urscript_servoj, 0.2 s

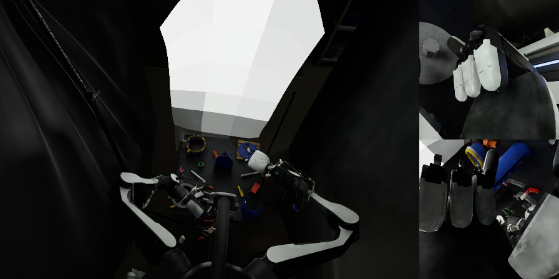R joints -28 -52 66 -51 31 -49, 483 -168 100, 2 28 -96, -49 -83 -26, 72, tips 36 120 70, 39 23 78, 22 74 4, 36 74 -10, 49 73 -28. L joints 48 -65 69 97 -73 101, 286 33 33, 42 -65 -64, -84 -55 0, 37, tips 25 -101 84, 23 -37 86, 23 -73 23, 40 -70 12, 57 -68 2. Camera -108 38 1168, 56 4 -83, 11 -99 3
servoj([-0.4941, -0.9053, 1.1472, -0.8936, 0.5451, -0.8605]) # right
rq_move(58) # right
set_thumb([0.036, 0.120, 0.070]) # right
set_index([0.039, 0.023, 0.078]) # right
set_middle([0.022, 0.074, 0.004]) # right
set_ring([0.036, 0.074, -0.010]) # right
set_little([0.049, 0.073, -0.028]) # right
servoj([0.8313, -1.1411, 1.2004, 1.6867, -1.2696, 1.7634]) # left
rq_move(154) # left
set_thumb([0.025, -0.101, 0.084]) # left
set_index([0.023, -0.037, 0.086]) # left
set_middle([0.023, -0.073, 0.023]) # left
set_ring([0.040, -0.070, 0.012]) # left
set_little([0.057, -0.068, 0.002]) # left

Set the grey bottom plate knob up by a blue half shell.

rq_move(67) # right
set_thumb([0.035, 0.121, 0.070]) # right
set_index([0.039, 0.022, 0.078]) # right
servoj([0.8381, -1.1833, 1.2387, 1.6836, -1.2709, 1.7700]) # left
rq_move(163) # left
